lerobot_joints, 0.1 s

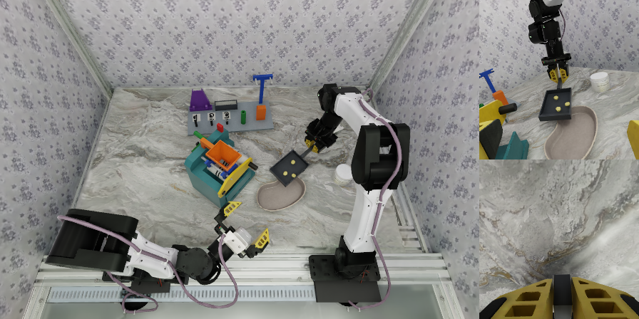R joints 3 120 96 -68 -9 52, 392 -258 73, -4 15 -99, -76 -64 -7, 11. L joints -97 90 15 79 -51 17, 99 -29 185, 71 -70 4, -67 -70 -24, 89. Camera -112 -3 855, 50 1 -86, 0 -100 -1
{"right_j1.pos": 3.2, "right_j2.pos": 119.6, "right_j3.pos": 95.8, "right_j4.pos": -67.6, "right_j5.pos": -9.1, "right_j6.pos": 52.1, "right_grip.pos": 12, "left_j1.pos": -97.3, "left_j2.pos": 90.2, "left_j3.pos": 15.5, "left_j4.pos": 78.7, "left_j5.pos": -51.5, "left_j6.pos": 17.3, "left_grip.pos": 96}

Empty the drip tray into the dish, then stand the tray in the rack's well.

{"right_j1.pos": 1.8, "right_j2.pos": 116.4, "right_j3.pos": 95.7, "right_j4.pos": -71.1, "right_j5.pos": -7.4, "right_j6.pos": 49.9, "right_grip.pos": 0, "left_j1.pos": -97.3, "left_j2.pos": 90.2, "left_j3.pos": 15.5, "left_j4.pos": 78.7, "left_j5.pos": -51.5, "left_j6.pos": 17.3, "left_grip.pos": 96}
